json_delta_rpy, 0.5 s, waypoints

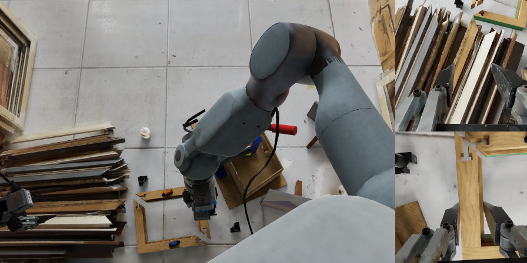R 281 -87 48, -19 7 -98, 38 93 -1, 30. L 452 258 195, -6 -56 -82, -99 10 0, 45. Camera 105 27 1190, 32 -18 -93, -50 -87 0

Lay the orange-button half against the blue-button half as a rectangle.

{"right": {"position": {"x": 0.8, "y": 2.8, "z": -11.3}, "rotation": {"roll": 0.3, "pitch": 0.0, "yaw": -0.1}, "grip": 0.00}, "left": {"position": {"x": 0.1, "y": 0.0, "z": 0.1}, "rotation": {"roll": 0.0, "pitch": 0.0, "yaw": -0.1}}}
